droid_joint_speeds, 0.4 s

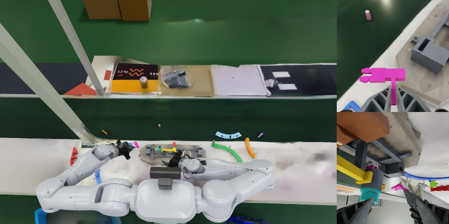R joints -34 -31 -15 -132 -122 -12 21, 283 32 141, 41 73 -55, -87 50 1, 45. L joints 99 -7 -61 -109 -49 8 -21, 360 243 92, 46 -54 -70, -79 -61 -5, 5. Camera -124 -32 1317, 53 4 -85, 3 -100 -2

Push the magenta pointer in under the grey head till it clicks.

[0.00, 0.00, 0.00, 0.00, 0.00, 0.00, 0.00, 0.45, 0.02, 0.07, 0.02, -0.09, 0.05, -0.04, -0.04, 1.00]
